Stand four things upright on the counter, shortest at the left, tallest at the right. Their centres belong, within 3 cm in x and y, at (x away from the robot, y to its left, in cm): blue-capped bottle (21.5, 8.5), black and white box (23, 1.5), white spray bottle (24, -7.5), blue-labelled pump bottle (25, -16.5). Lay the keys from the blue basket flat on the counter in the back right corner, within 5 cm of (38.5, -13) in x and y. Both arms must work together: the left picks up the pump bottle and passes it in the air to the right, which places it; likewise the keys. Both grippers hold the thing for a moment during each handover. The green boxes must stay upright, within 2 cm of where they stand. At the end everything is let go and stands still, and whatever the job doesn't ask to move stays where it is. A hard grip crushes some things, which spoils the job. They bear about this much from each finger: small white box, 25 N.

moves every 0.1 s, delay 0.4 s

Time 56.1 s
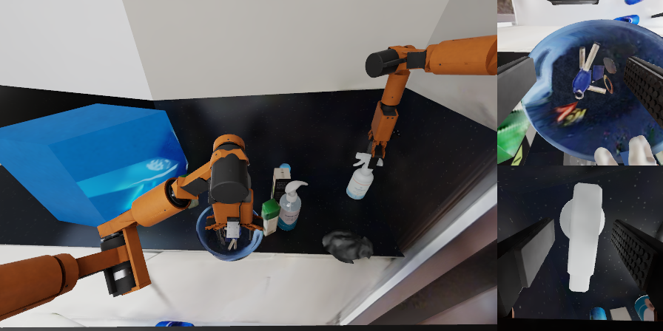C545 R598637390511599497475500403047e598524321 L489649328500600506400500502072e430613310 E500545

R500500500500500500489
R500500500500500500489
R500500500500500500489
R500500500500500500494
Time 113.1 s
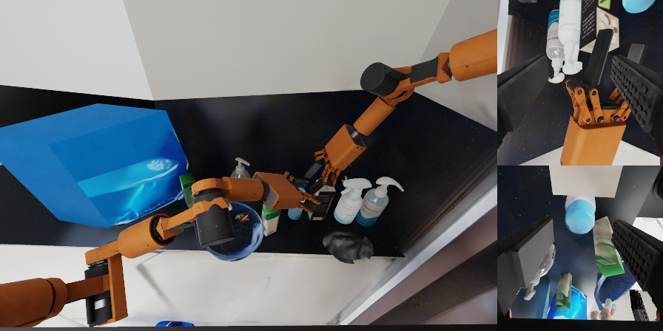C545 R542637365460592500500501400053e597506312 L542623348573554542449503586055e421626302 E500545

hold
hold
hold
hold
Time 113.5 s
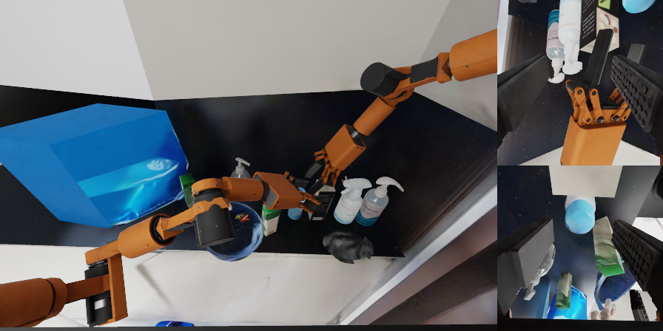C545 R542637365460592500500501400053e597506312 L542623348573554542449503586055e421626302 E500545

hold
hold
hold
hold
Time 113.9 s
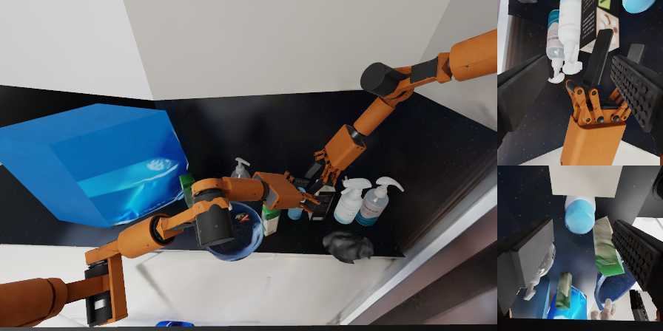C545 R542637365460592500500501400053e597506312 L542623348573554542449503586055e421626302 E500545

done
